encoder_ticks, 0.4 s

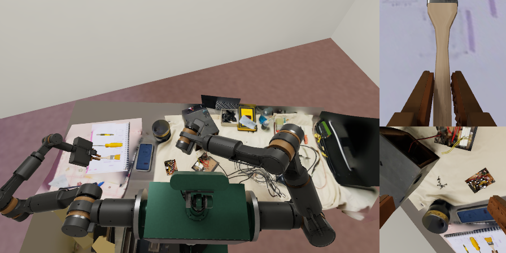R joints 53 119 136 75 152 -55 3, 333 11 290, 26 -3 -96, -86 45 -25, 72. L joints -70 -17 86 -107 -104 70 80, 350 543 29, 4 -58 -82, -100 -6 -1, 12. Camera -130 32 1237, 50 -1 -87, 2 -100 2
2649,3400,3598,2903,3776,1425,2086,72,1252,1851,3027,825,860,2843,2962,12

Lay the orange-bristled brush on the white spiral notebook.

2649,3400,3598,2903,3776,1425,2086,71,1252,1851,3027,825,860,2842,2962,48
